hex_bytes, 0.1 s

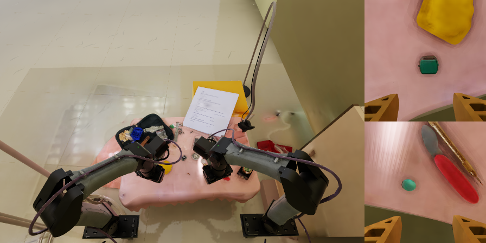R 129 835 288, 3 100 -3, 93 -2 37, 43. L -135 828 297, 4 99 9, 95 -1 -32, 46. Camera 894, -1 82 57, 100 1 0

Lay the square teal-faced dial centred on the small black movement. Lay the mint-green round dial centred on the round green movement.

8047E38287FC80785B8D7805801823800800800833
